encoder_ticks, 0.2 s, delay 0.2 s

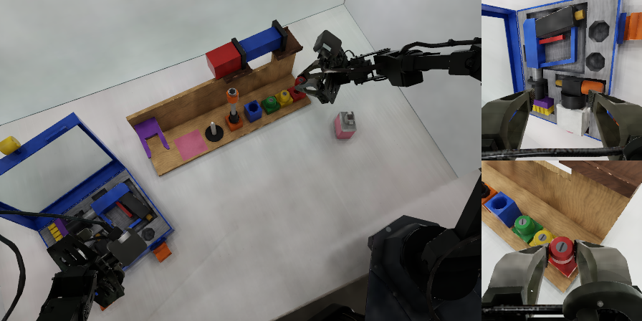R joints -27 33 18 -103 -44 56, 486 -359 78, 58 47 -66, 59 -80 -5, 27. L joints -10 2 53 22 3 52, 350 240 112, 52 -5 -85, -85 -13 -51, 67. Camera 153 15 763, 31 -17 -94, -51 -86 -1
1745,2422,2254,880,1548,2688,27,1938,2072,2656,2295,2082,2637,67

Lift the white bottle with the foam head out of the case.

1750,2432,2240,877,1560,2679,0,1969,2105,2592,2192,2197,2757,68
